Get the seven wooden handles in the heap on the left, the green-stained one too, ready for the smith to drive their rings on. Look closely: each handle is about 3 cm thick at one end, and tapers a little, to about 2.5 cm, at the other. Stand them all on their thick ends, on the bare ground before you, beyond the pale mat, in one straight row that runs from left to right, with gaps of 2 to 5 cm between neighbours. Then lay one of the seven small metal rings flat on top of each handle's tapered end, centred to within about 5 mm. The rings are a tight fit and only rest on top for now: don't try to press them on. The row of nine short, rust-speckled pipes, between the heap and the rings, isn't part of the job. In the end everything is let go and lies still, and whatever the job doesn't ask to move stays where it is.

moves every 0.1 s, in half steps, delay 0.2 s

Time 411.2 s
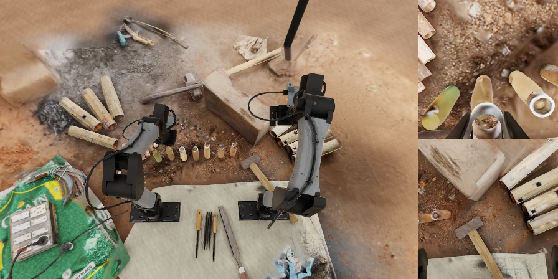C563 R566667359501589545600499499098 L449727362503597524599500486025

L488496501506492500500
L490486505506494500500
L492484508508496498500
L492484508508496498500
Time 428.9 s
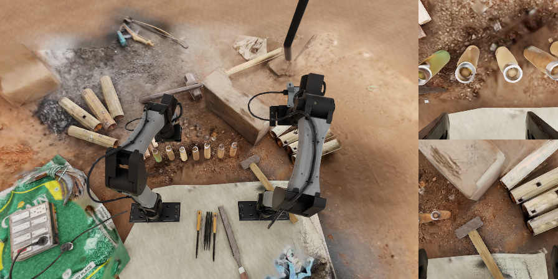C563 R566667359501589545600499499098 L462710358499600507600500501060

L591420457518484499500
L560438466516484499500
L542450474514486499500
L519464489512490499500
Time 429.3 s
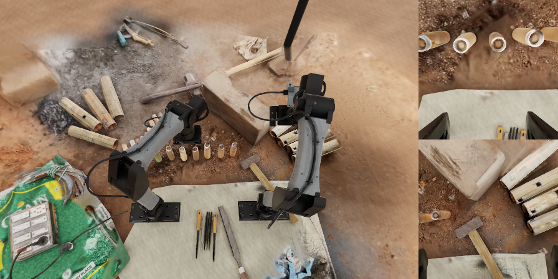C563 R566667359501589545600499499098 L479699350498599511600502503060

L508474498510492499500
L502480500510496499500
L500482500508498498500
L500482500508500498500
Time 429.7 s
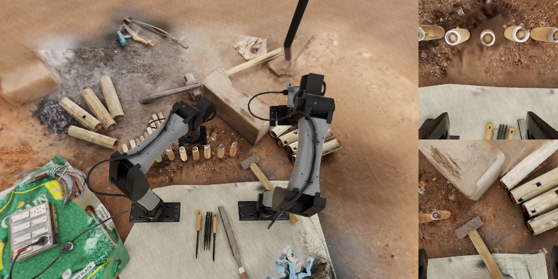C563 R566667359501589545600499499098 L481697348497599513600502508060

L502482500508502498500
L502484498506502498500
L502488500
L500494500
